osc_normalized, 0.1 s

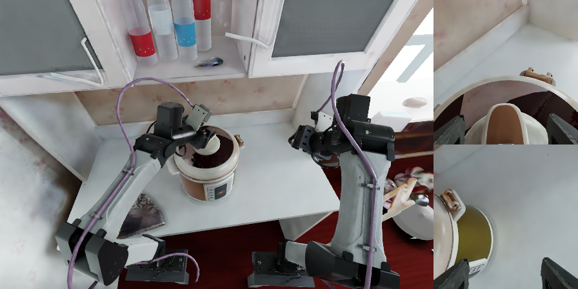R 284 -239 364, 60 20 -78, -16 -92 -36, 50. L 362 57 340, 69 -57 -45, -65 -76 -4, 56. Camera -103 9 823, 63 2 -78, 3 -100 0

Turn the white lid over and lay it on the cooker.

[0.000, 0.000, 0.000, 0.000, 0.000, 0.000, -0.11, -0.055, 0.039, 0.042, -0.001, 0.005, -0.004, -0.27]
